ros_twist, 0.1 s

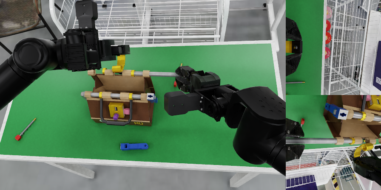R 540 -152 200, 61 50 -61, 71 -1 71, 14. L 616 36 222, 56 -14 -82, -2 -99 15, 27. Camera 157 -198 915, 40 19 -90, 10 -98 -16

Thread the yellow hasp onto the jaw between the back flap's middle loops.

right_twist: {linear: {x: 0.000, y: 0.000, z: 0.000}, angular: {x: 0.00, y: 0.00, z: 0.00}}
right_gripper: {position: 0.000}
left_twist: {linear: {x: 0.003, y: 0.001, z: -0.035}, angular: {x: 0.00, y: 0.00, z: 0.00}}
left_gripper: {position: 0.000}
